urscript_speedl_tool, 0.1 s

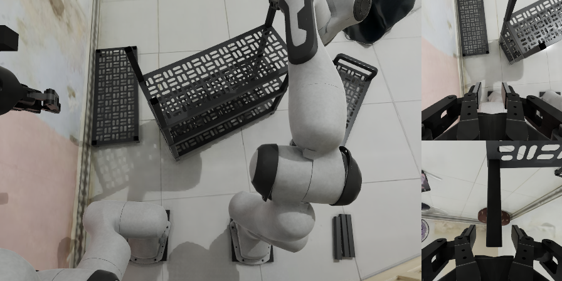R 233 646 748, -38 57 73, -89 0 -46, 50. L -316 443 232, 0 96 28, 100 0 0, 30. Camera 1190, 1 94 35, 100 -1 0

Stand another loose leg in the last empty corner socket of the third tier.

speedl(in_tool([-0.019, -0.002, -0.165, 0.00, 0.00, 0.00]), a=5) # right
rq_move(105) # right
speedl(in_tool([0.000, 0.000, 0.000, 0.00, 0.00, 0.00]), a=5) # left
rq_move(166) # left
